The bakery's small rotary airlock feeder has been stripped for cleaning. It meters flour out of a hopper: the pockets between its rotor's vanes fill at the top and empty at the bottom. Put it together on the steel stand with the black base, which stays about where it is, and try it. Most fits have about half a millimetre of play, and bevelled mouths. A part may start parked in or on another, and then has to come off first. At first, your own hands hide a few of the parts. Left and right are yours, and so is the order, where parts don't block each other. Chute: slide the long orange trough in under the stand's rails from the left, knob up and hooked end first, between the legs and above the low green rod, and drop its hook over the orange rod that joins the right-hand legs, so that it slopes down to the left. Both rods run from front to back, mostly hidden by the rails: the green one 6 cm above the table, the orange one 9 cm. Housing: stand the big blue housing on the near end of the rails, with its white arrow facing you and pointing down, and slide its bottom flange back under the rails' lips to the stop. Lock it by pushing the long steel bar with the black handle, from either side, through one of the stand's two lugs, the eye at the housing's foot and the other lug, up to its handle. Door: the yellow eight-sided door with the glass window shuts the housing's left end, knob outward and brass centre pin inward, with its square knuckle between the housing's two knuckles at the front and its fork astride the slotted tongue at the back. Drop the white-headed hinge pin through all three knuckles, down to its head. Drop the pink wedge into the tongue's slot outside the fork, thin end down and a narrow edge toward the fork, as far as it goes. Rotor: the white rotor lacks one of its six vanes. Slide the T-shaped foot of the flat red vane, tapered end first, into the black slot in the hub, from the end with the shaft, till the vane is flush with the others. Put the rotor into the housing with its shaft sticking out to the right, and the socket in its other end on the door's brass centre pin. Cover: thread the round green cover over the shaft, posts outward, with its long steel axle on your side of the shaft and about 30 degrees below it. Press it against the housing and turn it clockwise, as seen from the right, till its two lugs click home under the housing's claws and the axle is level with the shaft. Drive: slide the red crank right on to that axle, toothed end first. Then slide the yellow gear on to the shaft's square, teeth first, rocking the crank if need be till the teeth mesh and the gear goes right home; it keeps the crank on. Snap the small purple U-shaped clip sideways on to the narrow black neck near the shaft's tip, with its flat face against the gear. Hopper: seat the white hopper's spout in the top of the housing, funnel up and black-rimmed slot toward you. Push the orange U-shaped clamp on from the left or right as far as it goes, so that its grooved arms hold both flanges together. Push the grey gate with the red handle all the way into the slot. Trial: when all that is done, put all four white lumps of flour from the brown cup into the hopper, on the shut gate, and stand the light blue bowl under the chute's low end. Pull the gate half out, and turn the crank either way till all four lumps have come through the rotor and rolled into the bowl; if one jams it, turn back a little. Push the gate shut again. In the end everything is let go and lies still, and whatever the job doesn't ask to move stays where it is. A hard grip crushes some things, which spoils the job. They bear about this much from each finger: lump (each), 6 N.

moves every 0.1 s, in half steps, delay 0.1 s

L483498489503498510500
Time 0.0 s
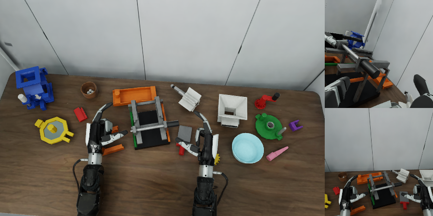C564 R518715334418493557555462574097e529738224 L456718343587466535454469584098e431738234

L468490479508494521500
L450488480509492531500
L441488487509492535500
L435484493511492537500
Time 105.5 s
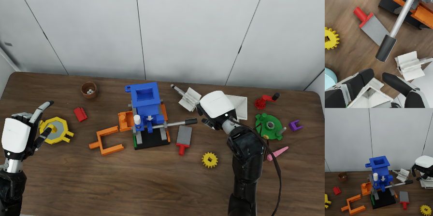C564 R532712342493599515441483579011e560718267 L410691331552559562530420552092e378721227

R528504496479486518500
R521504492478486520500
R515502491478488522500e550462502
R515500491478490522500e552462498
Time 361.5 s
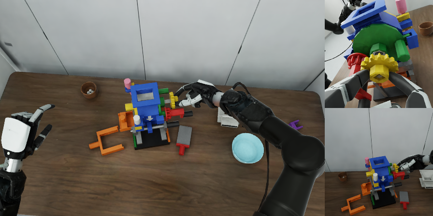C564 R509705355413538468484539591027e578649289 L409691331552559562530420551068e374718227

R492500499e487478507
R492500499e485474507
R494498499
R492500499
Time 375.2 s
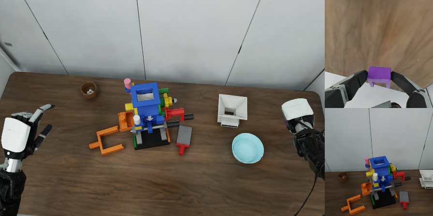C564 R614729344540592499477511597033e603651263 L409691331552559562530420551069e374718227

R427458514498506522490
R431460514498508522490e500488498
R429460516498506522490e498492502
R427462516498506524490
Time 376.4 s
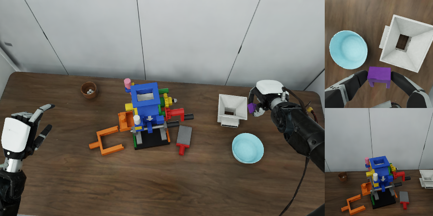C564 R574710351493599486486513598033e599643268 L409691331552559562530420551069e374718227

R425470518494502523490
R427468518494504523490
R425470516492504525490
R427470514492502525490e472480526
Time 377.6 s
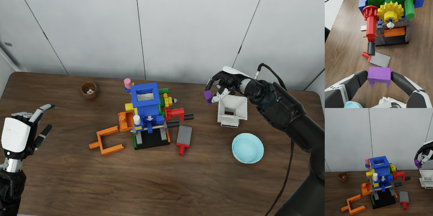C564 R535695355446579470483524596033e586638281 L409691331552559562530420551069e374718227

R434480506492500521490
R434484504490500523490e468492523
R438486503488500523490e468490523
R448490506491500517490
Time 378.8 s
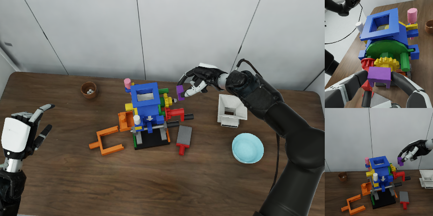C564 R512690357426555461475531592033e575637289 L409691331552559562530420551069e374718227

R476496502497500508490e481488508
R480498502497500506490e479484508
R490502503
R496498504
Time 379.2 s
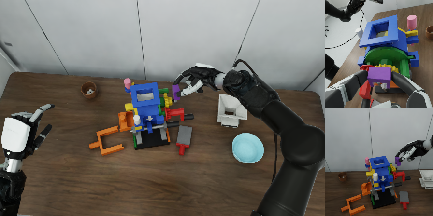C564 R509690357424551460474532591033e573636290 L409691331552559562530420551069e374718227

R494496503
R494496501
R494498501
R494498501
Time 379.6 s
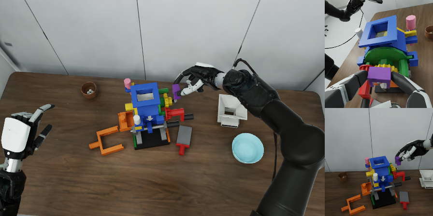C564 R509689357424551460474532591033e572635290 L409691331552559562530420551069e374718227

R496498500
hold
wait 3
R498506504500498502490
R497510508500498504490
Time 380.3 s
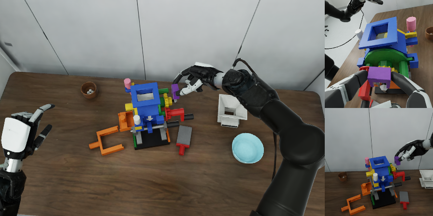C564 R508689358424551460473532591033e572636290 L409691331552559562530420551069e374718227

R499512506
R500518498
R500518496
R500518496
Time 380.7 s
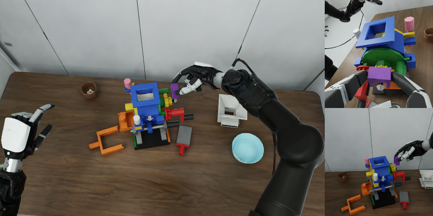C564 R508690359423550460473531591033e571637291 L409691331552559562530420551069e374718227

R502514496e494494503
R502510498e494492501
R502508498
hold
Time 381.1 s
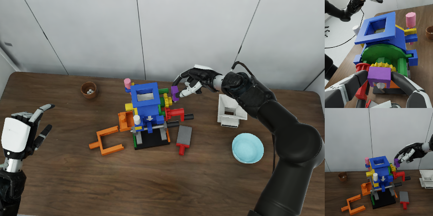C564 R508693358423549459472532591033e571637291 L409691331552559562530420551069e374718227

hold
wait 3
R498504498
R498510496
R498510496
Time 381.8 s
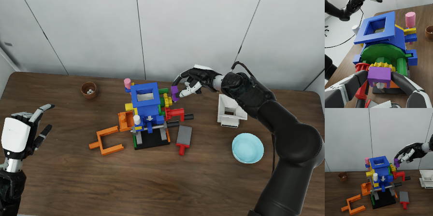C564 R508693358423550460473531591033e571637291 L409691331552559562530420551069e374718227

R500506498
R502504498
hold
hold
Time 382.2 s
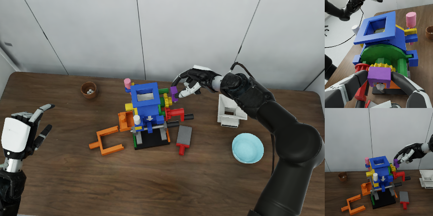C564 R507693357423550460472531591033e571637292 L409691331552559562530420551069e374718227

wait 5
R502500500
R504502500498500502490
R502504500
R502510498
R502510496
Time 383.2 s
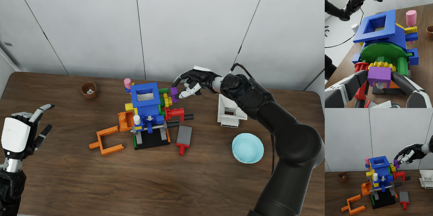C564 R508694357423549460472531591033e571638292 L409691331552559562530420551069e374718227

R500508496
R498508496
R498510496
R496510494e494494503
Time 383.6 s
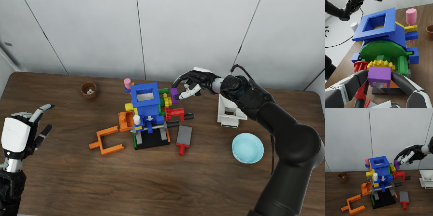C564 R508695357422549460472531591033e571639292 L409691331552559562530420551069e374718227

R496510494e494494503
R497512494
R496506496
R496508496
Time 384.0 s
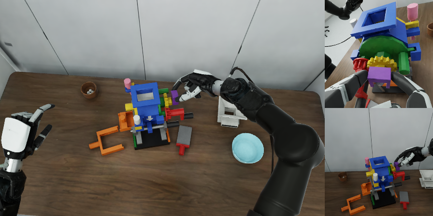C564 R508698356423549459472532591033e571639292 L409691331552559562530420551069e374718227

R496510496
R496510494
R496514494
R495514492
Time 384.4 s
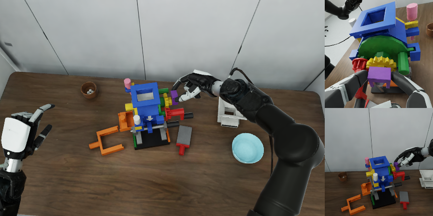C564 R508698357422549460473531591033e571639292 L409691331552559562530420551069e374718227

R495516492
R495520490
R495522488
R495522488
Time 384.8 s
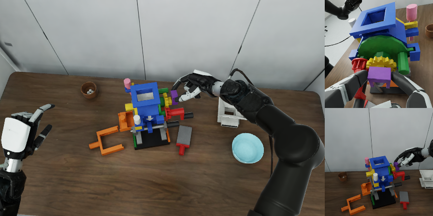C564 R508698357422548461473529592033e571640292 L409691331552559562530420551069e374718227

R493520491
R493518491
R493512491
R496506494
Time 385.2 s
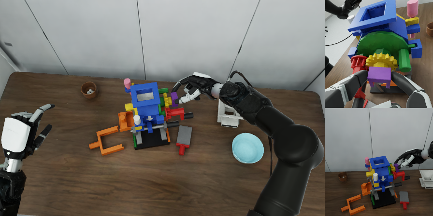C564 R508701356422548461473530591033e571641292 L409691331552559562530420551069e374718227

R495506492
R496506494
R496504494
R496504494
R496504496
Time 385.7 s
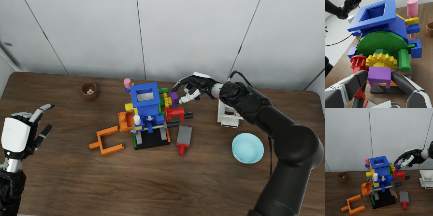C564 R508701356422548461473530591033e571641292 L409691331552559562530420551069e374718227

R496504496
R496504496
R496502496
R496502496
R496502496
R496502496
R496502496
R496502496
R496502496
R496502496
R498500498
R500498500
R500498498
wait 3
R500498498500500500530
R500498498500500500530
R500498500500500500517
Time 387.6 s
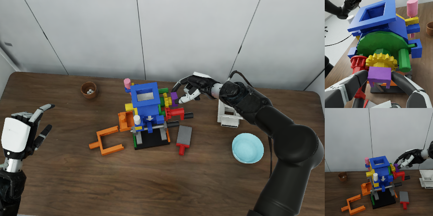C564 R507701355422548460472531591041e571641292 L409691331552559562530420551069e374718227

R509494509502502500506
R513494511
R509494509
R504496506
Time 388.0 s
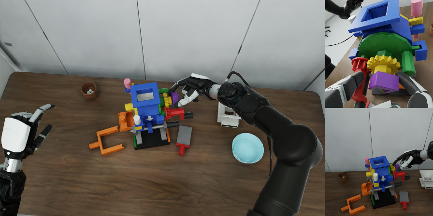C564 R506701355423548458471532590050e571641292 L409691331552559562530420551069e374718227

R519482512
R534470519
R542462527
R545458528
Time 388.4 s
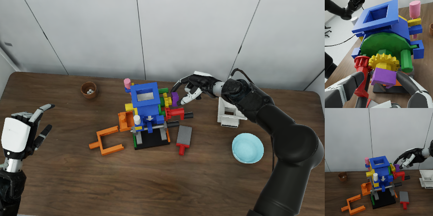C564 R510698356422547458471532590050e571640292 L409691331552559562530420551069e374718227

R528472518
R513488509
R504498502
hold
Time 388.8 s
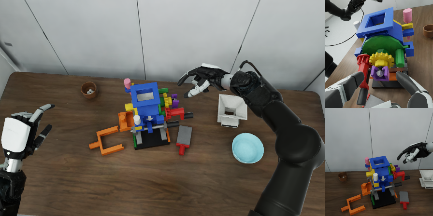C564 R514693360422548460472531591050e571639291 L409691331552559562530420551069e374718227

hold
hold
hold
hold
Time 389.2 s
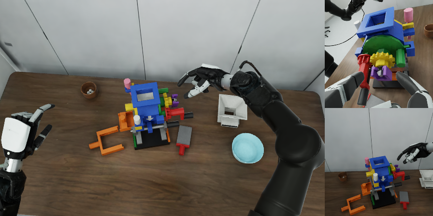C564 R514694360422548459472531591050e571639291 L409691331552559562530420551069e374718227

R500500500500500500467
R500500500500500500467
R500500500500500500488
hold
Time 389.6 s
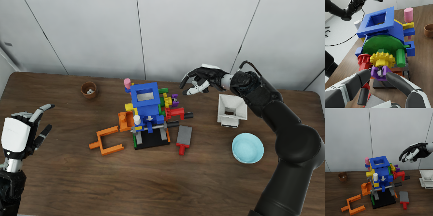C564 R514694360422548459472531591022e571639291 L409691331552559562530420551069e374718227

hold
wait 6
R504508496e506504497
R513524487502498498500e523518490
R524540476506498497500e546536480
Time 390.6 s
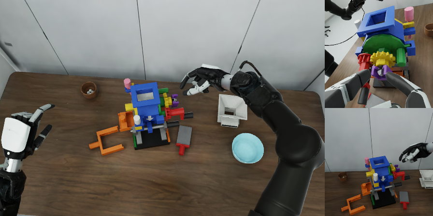C564 R515695359423549459471531591022e573640291 L409691331552559562530420551070e374718227

R535550469510500497500e564552469
R545548466514500497500e573560458
R550536472518502498500e572560450
R550520480522502498500e564552448
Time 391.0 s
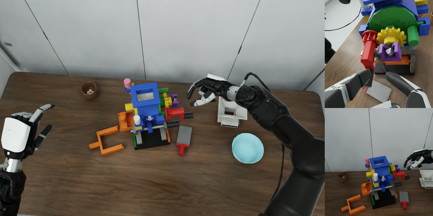C564 R522704353428557462470524592022e583648285 L409691331552559562530420551070e374718227

R543510486520504496500e550540454
R529502491514504499500e533524467
R512498495506502501500e517512485
hold
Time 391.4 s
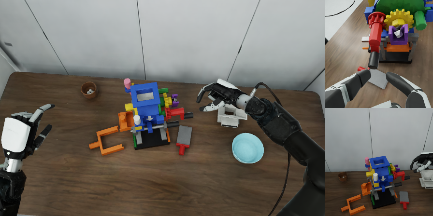C564 R530706351429563469472515595022e592655278 L409691331552559562530420551070e374718227

R498496500
hold
hold
hold
